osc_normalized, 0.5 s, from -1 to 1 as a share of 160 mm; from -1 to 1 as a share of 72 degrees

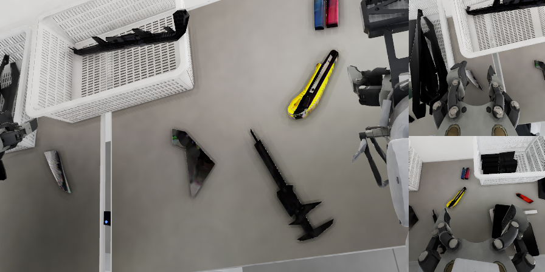R 457 -245 204, 81 13 -58, 15 -99 0, 121. L 397 441 161, 66 5 -75, 4 -100 -4, 43. Camera 161 -207 727, 32 38 -87, 12 -93 -36

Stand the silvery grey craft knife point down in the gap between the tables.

[0.000, 0.000, 0.000, 0.000, 0.000, 0.000, -1.00, -0.420, -0.018, -0.432, -0.004, 0.178, 0.361, 0.31]
